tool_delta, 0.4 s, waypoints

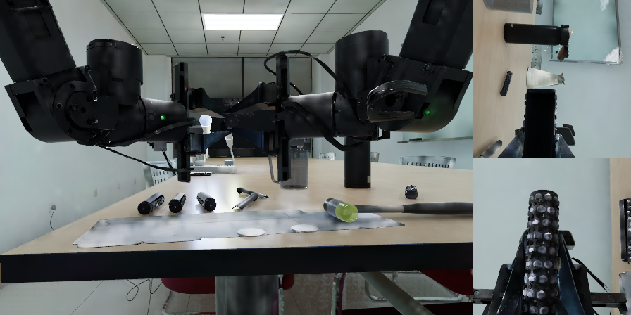R -3 -44 452, -88 1 47, 0 100 -2, 20. L -19 -44 490, 74 0 67, -1 -100 1, 20. Camera 97, 0 2 100, 100 1 0

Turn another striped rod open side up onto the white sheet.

R499500500501500500522 L500499500500499500480
